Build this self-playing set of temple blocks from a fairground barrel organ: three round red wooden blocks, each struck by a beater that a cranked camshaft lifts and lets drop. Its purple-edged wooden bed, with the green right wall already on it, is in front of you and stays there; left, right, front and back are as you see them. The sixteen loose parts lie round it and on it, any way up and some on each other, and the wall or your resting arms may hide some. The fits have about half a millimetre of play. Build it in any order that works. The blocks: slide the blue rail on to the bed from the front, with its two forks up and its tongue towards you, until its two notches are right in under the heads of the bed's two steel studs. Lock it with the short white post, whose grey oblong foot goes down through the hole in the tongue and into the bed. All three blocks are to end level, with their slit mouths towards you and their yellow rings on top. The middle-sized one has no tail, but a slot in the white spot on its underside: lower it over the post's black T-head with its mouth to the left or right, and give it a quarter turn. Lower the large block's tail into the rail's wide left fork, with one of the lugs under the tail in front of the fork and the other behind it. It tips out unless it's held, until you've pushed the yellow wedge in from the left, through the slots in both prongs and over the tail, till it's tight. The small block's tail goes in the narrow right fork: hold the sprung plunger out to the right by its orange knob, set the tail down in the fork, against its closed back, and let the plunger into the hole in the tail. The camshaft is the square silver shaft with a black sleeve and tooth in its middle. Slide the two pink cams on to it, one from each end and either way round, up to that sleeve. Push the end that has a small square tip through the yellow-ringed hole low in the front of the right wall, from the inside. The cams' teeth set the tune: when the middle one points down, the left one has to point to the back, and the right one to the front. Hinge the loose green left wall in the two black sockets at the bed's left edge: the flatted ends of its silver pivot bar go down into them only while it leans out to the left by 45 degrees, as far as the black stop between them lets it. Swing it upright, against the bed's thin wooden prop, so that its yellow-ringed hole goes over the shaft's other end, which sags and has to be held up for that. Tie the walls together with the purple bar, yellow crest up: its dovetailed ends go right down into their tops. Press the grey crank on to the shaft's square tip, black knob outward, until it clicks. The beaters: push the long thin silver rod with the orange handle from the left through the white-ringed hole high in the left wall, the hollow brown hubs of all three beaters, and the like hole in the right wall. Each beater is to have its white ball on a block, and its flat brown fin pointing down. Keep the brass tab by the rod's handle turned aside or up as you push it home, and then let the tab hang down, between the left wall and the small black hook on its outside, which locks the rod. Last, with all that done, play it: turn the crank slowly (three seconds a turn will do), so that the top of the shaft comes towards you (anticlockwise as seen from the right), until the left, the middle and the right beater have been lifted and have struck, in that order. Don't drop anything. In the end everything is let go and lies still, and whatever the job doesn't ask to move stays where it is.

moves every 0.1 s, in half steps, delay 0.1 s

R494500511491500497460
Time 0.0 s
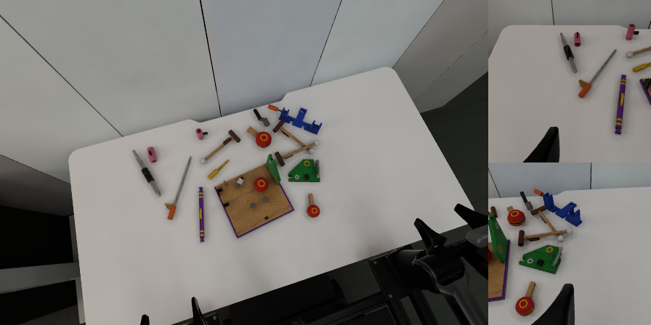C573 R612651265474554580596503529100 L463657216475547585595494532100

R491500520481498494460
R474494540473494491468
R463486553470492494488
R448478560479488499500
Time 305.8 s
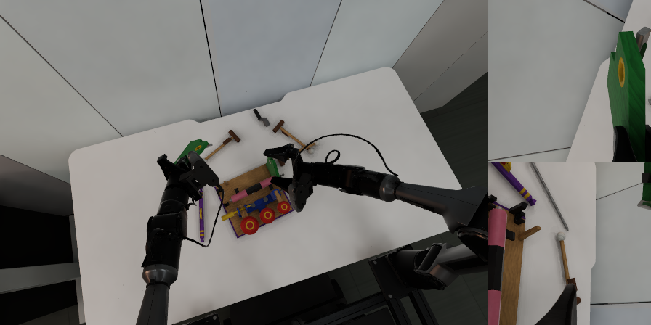C573 R519674299414541531478417551097 L462666302495560580550571450010

L478476507516522546491
L483478507516524546491
L487484506515526543491
L492488506515528543491
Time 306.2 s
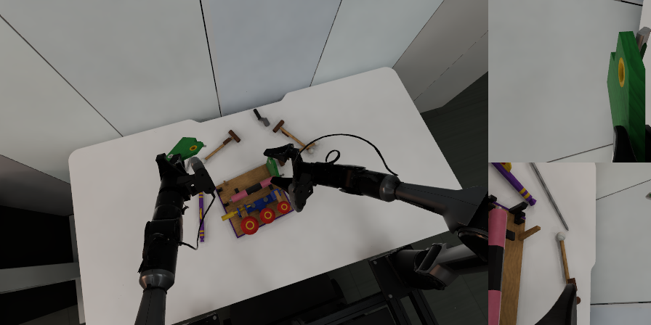C573 R519674299414541531478417551097 L458664303491553585525583451010

L499494504513530542491
L506500502512530540491
L513510500508532539491
L517518499506532538491
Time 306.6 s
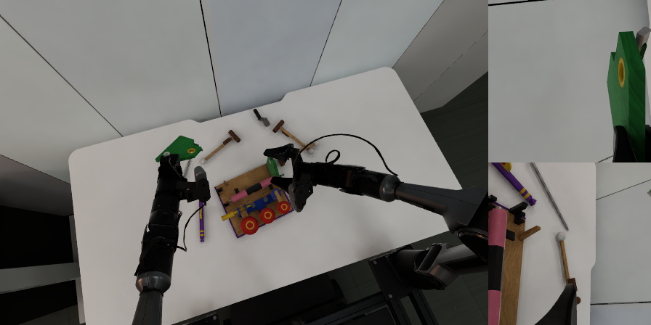C573 R519674299414541531478417551097 L456663303493546588497589454010

L523534495502536537491
L526552492499538535491
L532570488495540532491
L537582483492540531491
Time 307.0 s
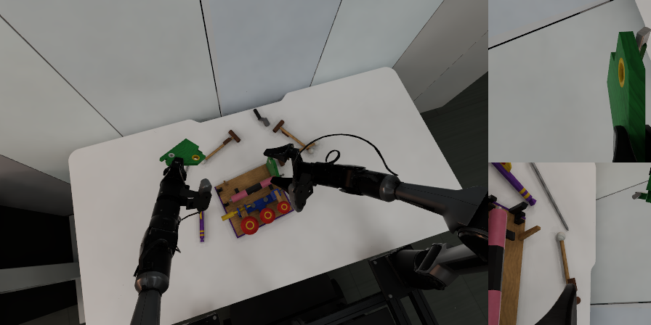C573 R519674299414541531478417551097 L459668302501545589471586457010

L530562487494530519491
L530562485491528514492
L532568479490528511492
L536574476490530511492
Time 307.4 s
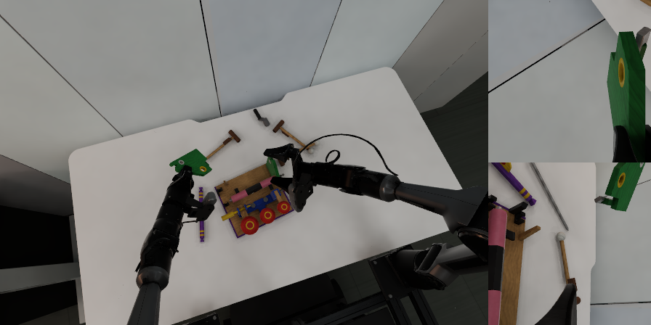C573 R519674299414541531478417551097 L462678299509550586454579459010

L538580469489532509492
L541580465489532507492
L541576465488530504492
L532556473490524503492
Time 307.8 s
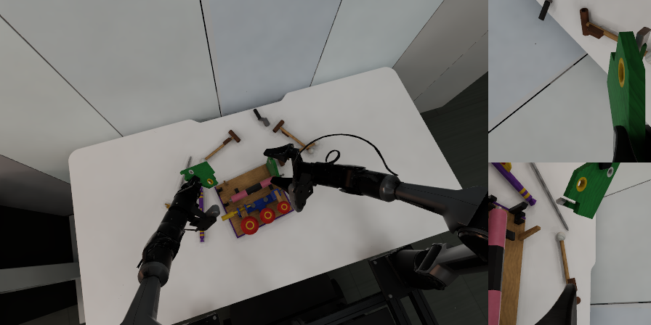C573 R519674299414541531478417551097 L467689294519556581444573462010

L532546475493520502492
L530540474494520500492
L531540472494518498492
L525536475494516498492
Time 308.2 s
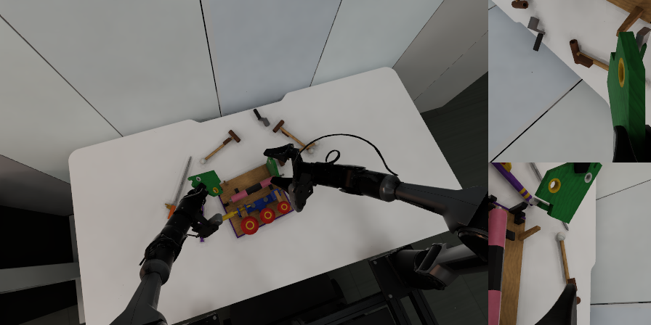C573 R519674299414541531478417551097 L470696291525559576438571465010

L524530479494514498492
L521526482495512496492
L521524482495512496491
L521524482495510496491
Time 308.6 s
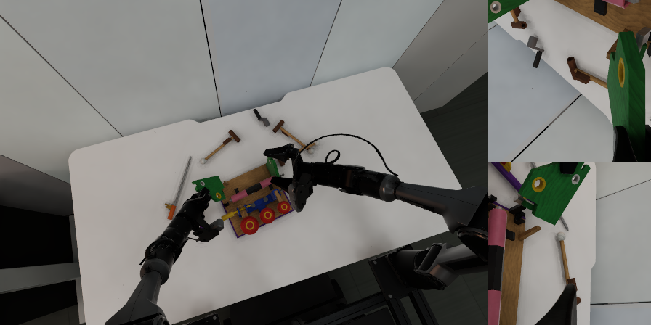C573 R519674299414541531478417551097 L472699288529561574436570468010

L521524482495510496491
L520524484495510496491
L518520485497508497491
L515514488497506497491
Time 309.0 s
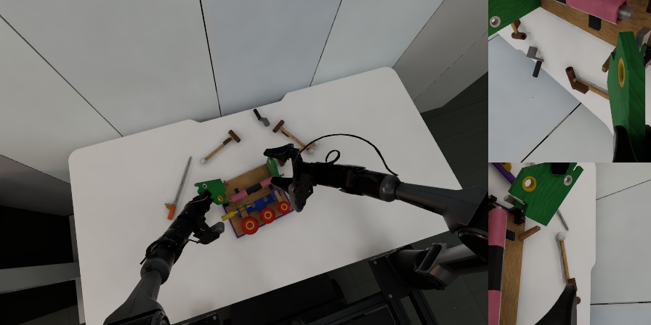C573 R519674299414541531478417551097 L474701287532562572435569469010

L514512490497504497491
L511510493
L511510493
L509510492
L509508492
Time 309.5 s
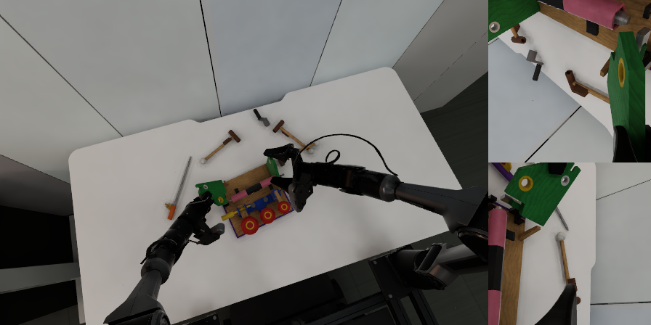C573 R519674299414541531478417551097 L474702286532562571434569469010

L508506496
L505502498
hold
hold
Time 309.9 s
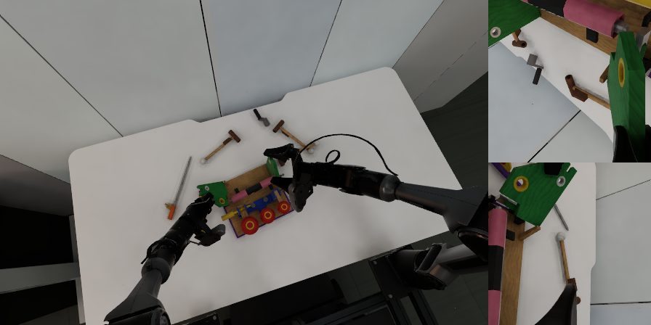C573 R519674299414541531478417551097 L475703285533563570435570469010

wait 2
L500502500
L500504500
L500508500
L500510500
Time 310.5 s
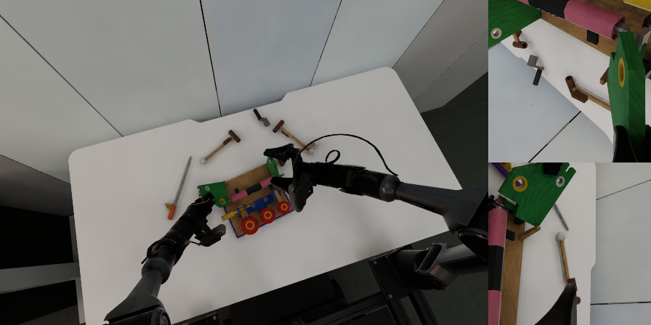C573 R519674299414541531478417551097 L475703285534563570435570469010

L497510501
L497510501
L497512503
L497512503
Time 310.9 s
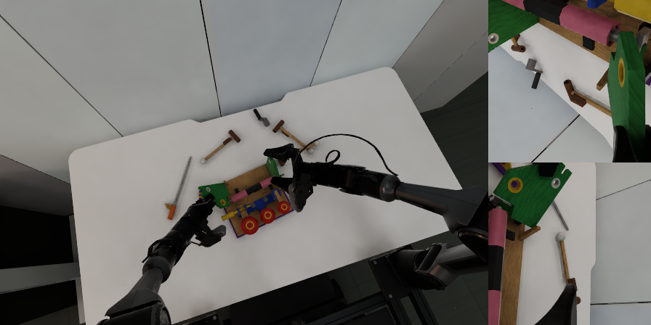C573 R519674299414541531478417551097 L476705285534563570435570469010

L497516503
L499520502
L500524500
L499520502
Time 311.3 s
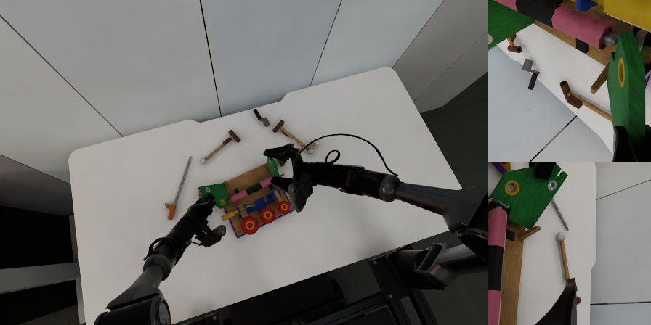C573 R519674299414541531478417551097 L475707285534563570435570469010

L500514500
L500508500
L500508500
L500508500
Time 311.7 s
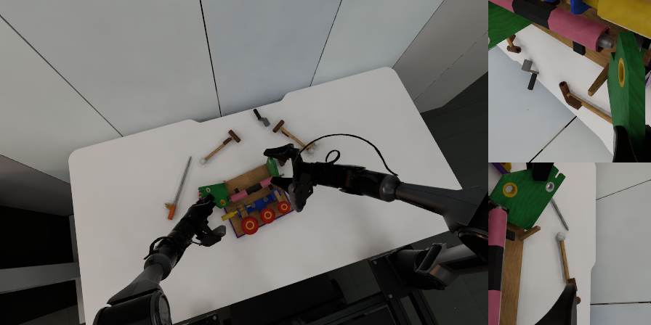C573 R519674299414541531478417551097 L475708285534562571435570470010

L500508500
L500508500
L500500500
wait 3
L500502500500500500524
L500502500500500500524
L500500500500500500517
hold
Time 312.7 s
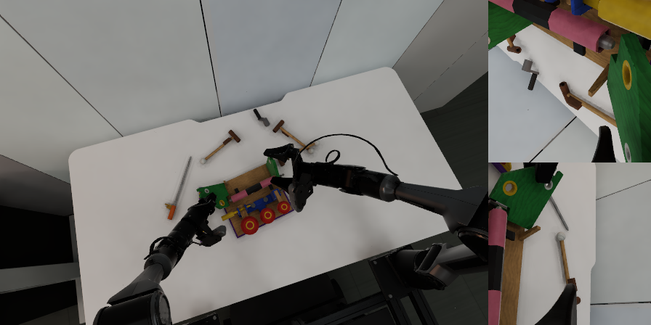C573 R519674299414541531478417551097 L476708285534562571436570470031

hold
hold
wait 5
R497502520502508494460 L495490490
R495506540503518491460 L491482478
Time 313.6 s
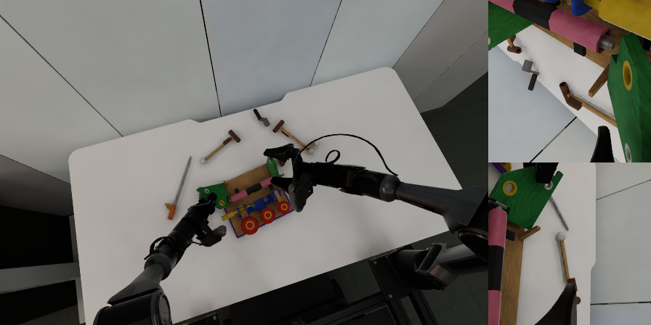C573 R519674299414542531478417550090 L476708285534562571436570470032

R493512563499528483462 L482468471498496499500
R493518576497536478482 L474458470499494497500
R491526564488536473494 L463454492498482493500
R491532552482534471500 L456454510499470489500
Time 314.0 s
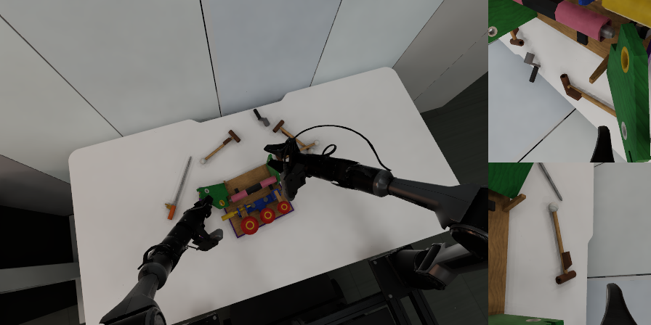C573 R518675309424549543478418553046 L472703282533562572438571467032

R488542528472528469500 L453450526499460483500
R485546507466522469500 L449444538503456480500
R481558481461512472500 L446438541503454478500
R481566462457504473500 L449434540506454477500
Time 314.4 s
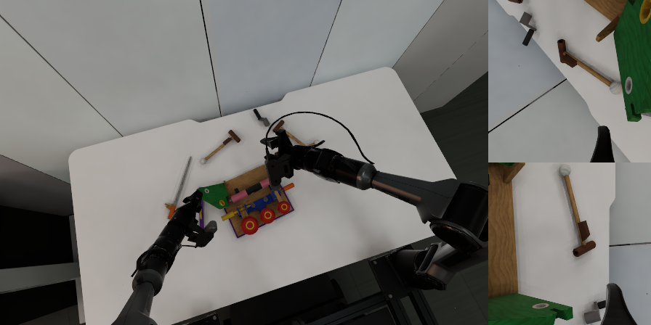C573 R516682315441566547475430567046 L465697285523560577452576455032

R483576450458498475500 L452438534506458477469
R485580444459496478500 L458440530506462477469
R489566452468494483500 L469450523506470481483
R490564450470494483500 L472454520506472481500
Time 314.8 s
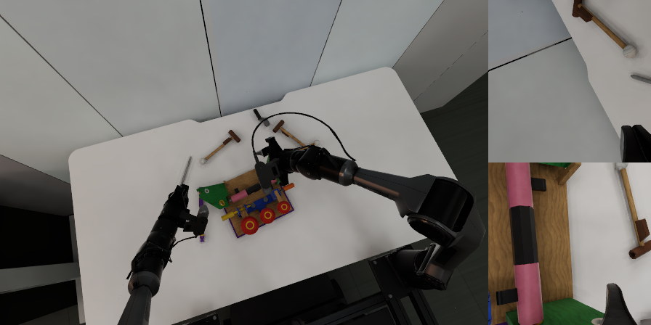C573 R515694309451582531467450580046 L458688290512556582473581448000

R491564446469492485500 L473454518507472479500
R490560448471494486500 L475456517506474481500
R492562442469492485500 L475458517505472479500
R492562436467490485500 L476460515506472477500
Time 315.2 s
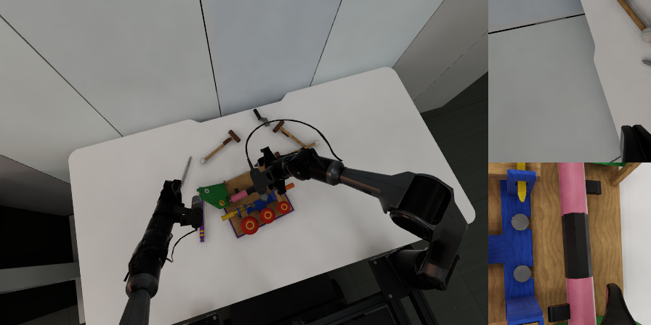C573 R514705302458589516462466586046 L454683292506554584490584447000

R493554439468490487500 L478464514505474479500
R494532456478492490500 L477464513506472475500
R494512475489496496500 L474464514505468472500
R494500485 L473464512505464466500
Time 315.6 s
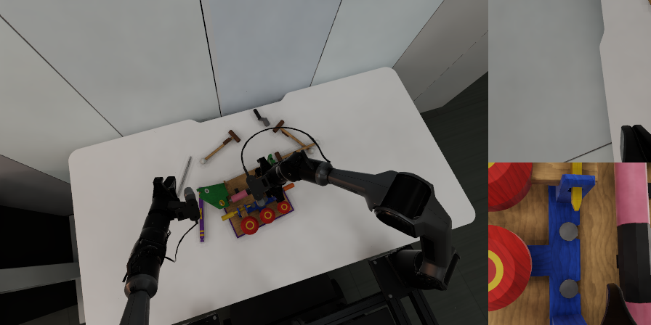C573 R514713295464593503457481588046 L450680294499553585509585447000

R493496489 L473466512504464463500
R493496489 L475472511504464463500
R495496490 L476476509504464463500
R494498492 L478478507504464463500
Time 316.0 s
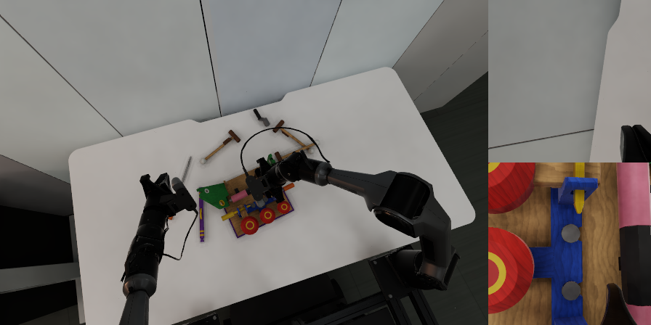C573 R514713295463593502457481588046 L446678295492554584535581452000

R498498495 L479480506504466463500
L481482506504466463500
L484486505505466461500
L484490505503466461500
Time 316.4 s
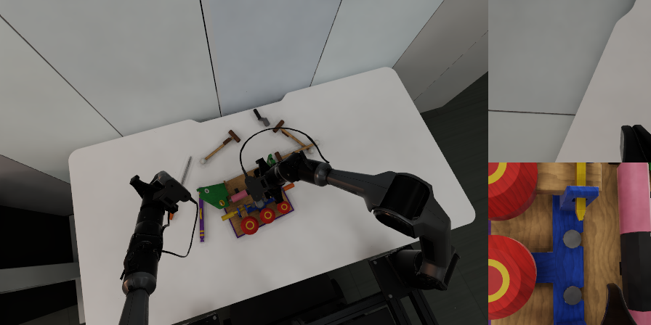C573 R513713294463593501457482589046 L442677295487556582559571461000

L485492506503466461500
L486498504502466463500
L489504502500466462500
L491508501498466461500
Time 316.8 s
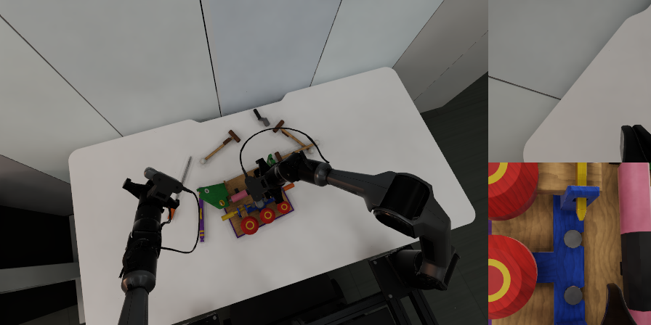C573 R513713294463593501457482589046 L440677295483559579578557475000

L493510502499466460500
L493510502500466462500
L494512500500466462500
L496514499498466461500
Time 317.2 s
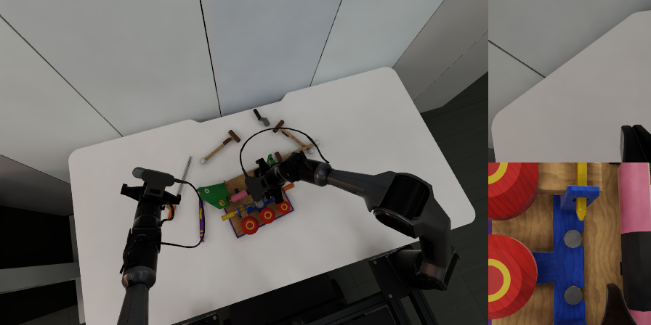C573 R513713294463593501457482589046 L439680294480564575592539491000

L498516499498466461500
L500516500498466461500
L502516501498466461500
L503518499498466461500
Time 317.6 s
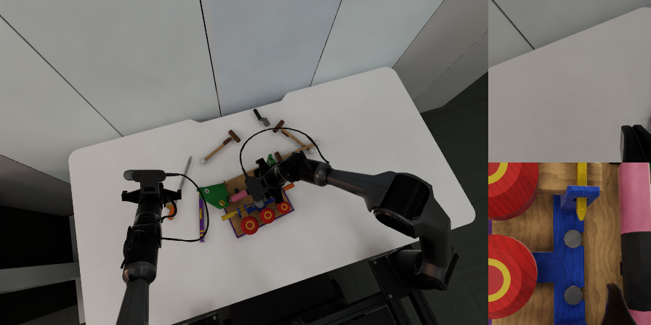C573 R513713294463593501457482589046 L439684293480569569598519510000

L505518498498466463500
L507520498498466463500
L507520498498466463500
L510522497495466465500
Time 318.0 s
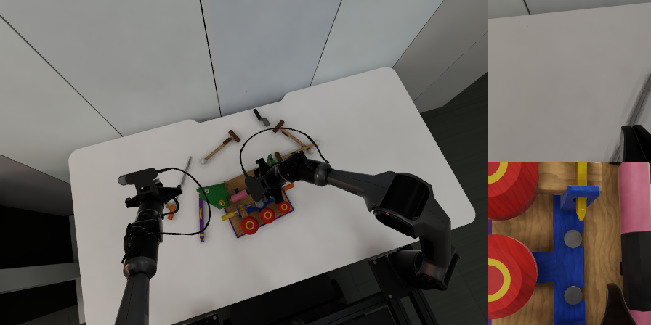C573 R513713294463593501457482589046 L440688291481575564596499529000

L510522497495464465500
L512522496495464465500
L512522496495464465500
L515520494495464466500
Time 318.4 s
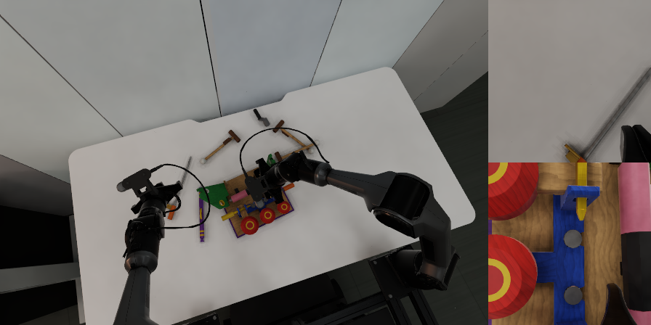C573 R513713294463593501457482589046 L441692290484580558586483548000

L516520495495464466500
L518520496495464466500
L520520496493464466500
L521520494493464466500
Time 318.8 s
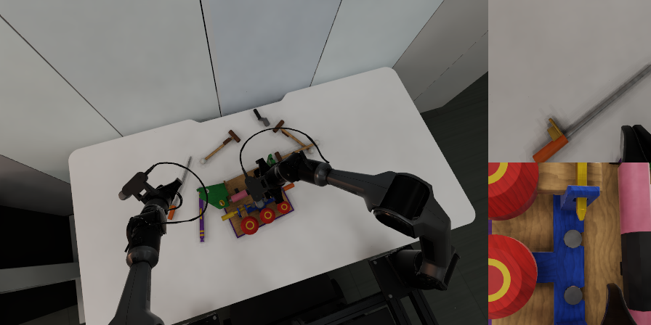C573 R513713294463593501457482589046 L444697288488585551569471566000

L523520493492464468500
L523520493492464468500
L525518494492464468500
L527518494490464467500
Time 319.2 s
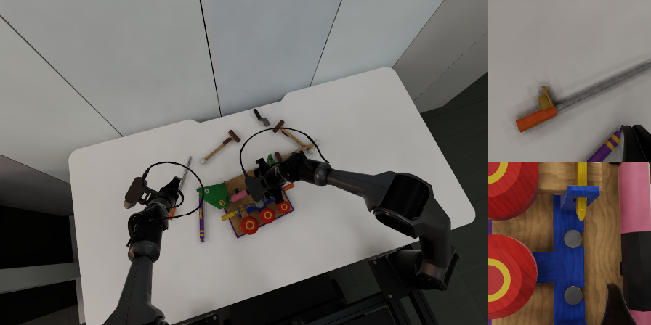C573 R513713294463593501457482589046 L447700286493589545548464580000

L527518494489462469500
L530516493489462469500
L530516493489462469500
L532514494488464468500
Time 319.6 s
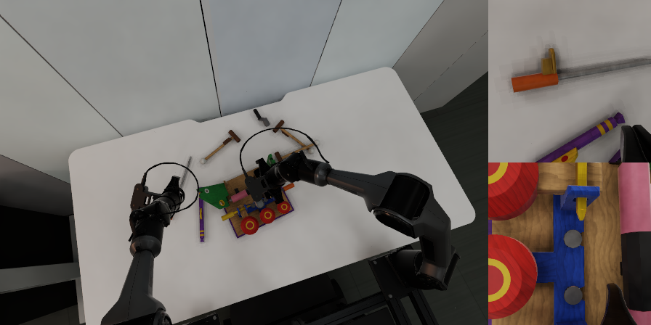C573 R513713294463593501457482589046 L451704285500592538522463590000

L534514495487464470500
L536512493487464470500
L536512493487462470500
L534510493486466472500
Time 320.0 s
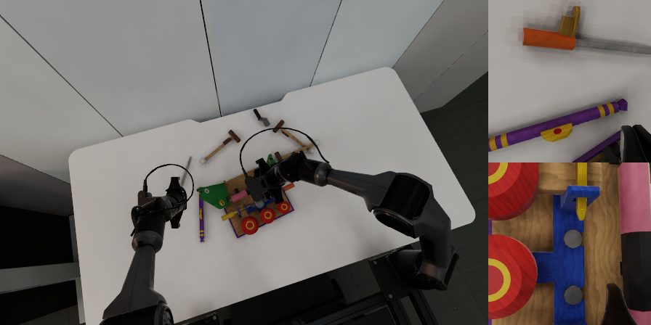C573 R513713294463593501457482589046 L456706283507594532496468595000

L531508496488470475500
L528506497488476479500
L520502498494486487500
L518500498493488489500
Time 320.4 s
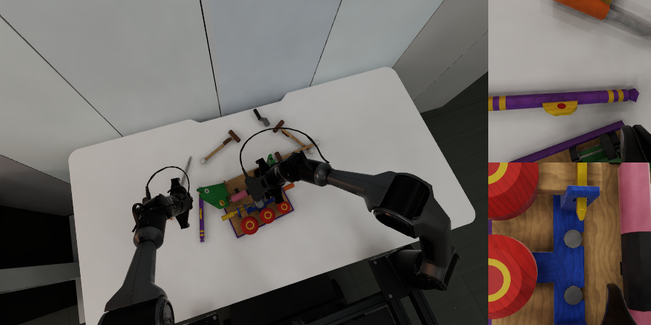C573 R513713294463593501457482589046 L460708282514595527476476594000

L519500500494486487500
L522502499492484487500
L524502498491482484500
L518502498493488489500
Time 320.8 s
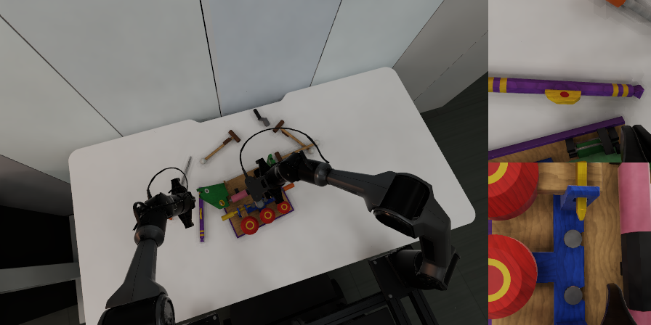C573 R513713294463593501457482589046 L462709282517595526467481592000

L511498499496494494500
L508498501
L506496502
L506498502
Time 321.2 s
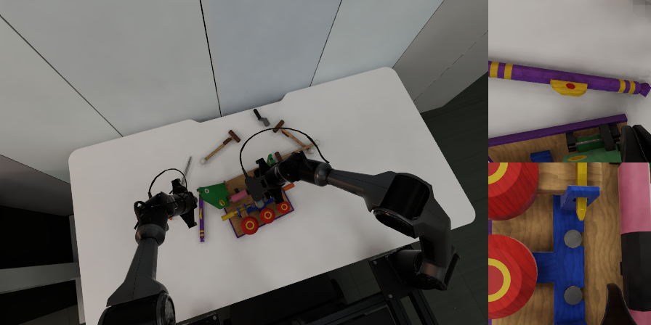C573 R513713294463593501457482589046 L464709282519595525462484591000

L504498501
hold
hold
hold
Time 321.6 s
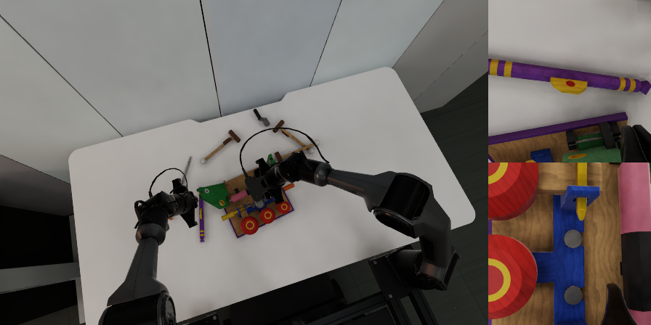C573 R513713294463593501457482589046 L464709282519595524462485591000

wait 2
R498506499
R494512498
R492516497
R494512498
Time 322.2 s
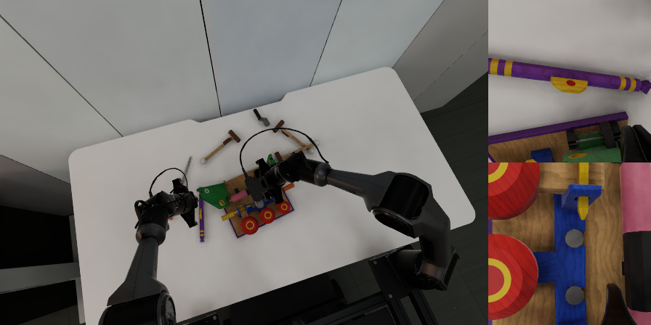C573 R513714294464593501457483589046 L464709282519595524462485591000

R492512499
R487512500
R487516502
R487510502
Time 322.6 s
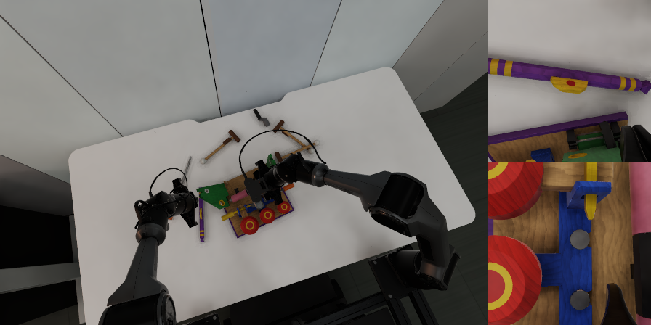C573 R513716293465594500457484589046 L464709282519595524462485591000

R487510502
R487510502
R486514504
R489510502
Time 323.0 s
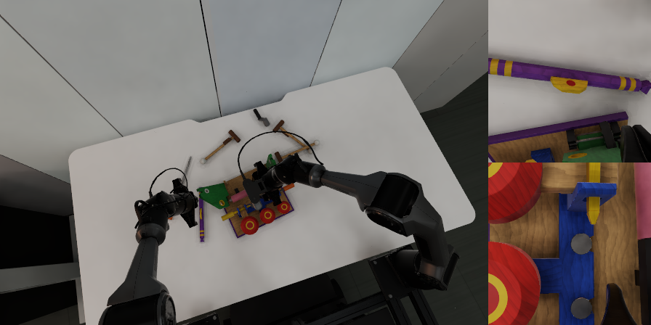C573 R512718293465594500457484589046 L464709282519595524462485591000

R489508502
R489506502
R489504502
R490502503
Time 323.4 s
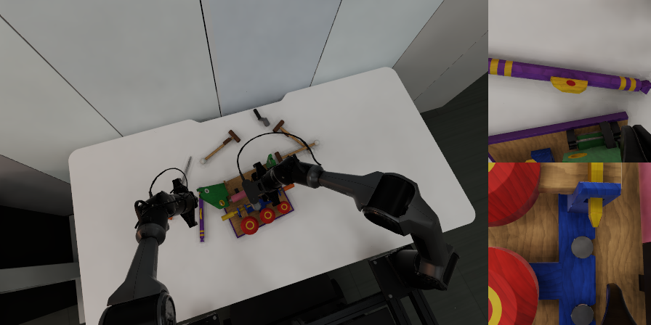C573 R512720293465594500457484589046 L464709282519595524462485591000

R492500504501498503460
R492500504501498503460
R492500504501500503470
R495502502502500501478
